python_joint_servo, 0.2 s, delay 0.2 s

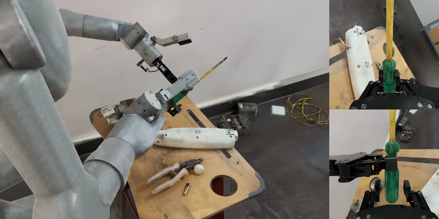R joints 12 23 -54 -94 66 12 -20, 428 56 157, 65 59 -48, 31 -78 -54, 40. L joints -24 37 42 -78 -67 38 -28, 468 64 180, 32 -83 -45, -50 -55 67, 17. Camera 44 -714 795, 33 72 -62, 91 -42 0
right.servo_j([0.205, 0.406, -0.935, -1.649, 1.147, 0.218, -0.357])
right.gripper.move(0.040)
left.servo_j([-0.422, 0.638, 0.730, -1.364, -1.166, 0.665, -0.485])
left.gripper.move(0.017)

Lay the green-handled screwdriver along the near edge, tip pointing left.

right.servo_j([0.207, 0.401, -0.937, -1.640, 1.142, 0.214, -0.352])
right.gripper.move(0.000)
left.gripper.move(0.000)
